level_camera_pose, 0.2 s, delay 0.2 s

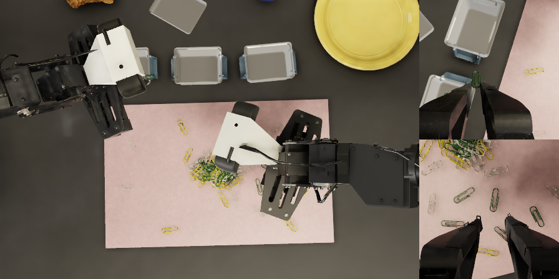R 89 797 11, -18 98 0, 34 6 94, 22. L -113 746 141, 55 81 22, 33 3 -94, 7. Camera 862, -2 100 7, 100 2 0
R522699253482598500534506594022 L472687285555581522533503406007

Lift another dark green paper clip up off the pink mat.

R524708251499600500543500590022 L464695291548585524543502410003
